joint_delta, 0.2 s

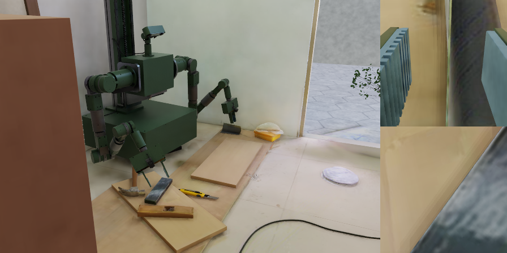R joints 96 -89 -67 -126 11 98 21, 396 -415 115, 58 -3 -81, -53 -77 -35, 86. L joints -84 -80 66 -140 -16 124 12, 277 568 103, 23 5 -97, -1 -100 -5, 31. Camera 1295 -1476 885, -53 78 -34, 83 56 0

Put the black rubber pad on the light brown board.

R499502503499503502499500 L520493498511502465512501
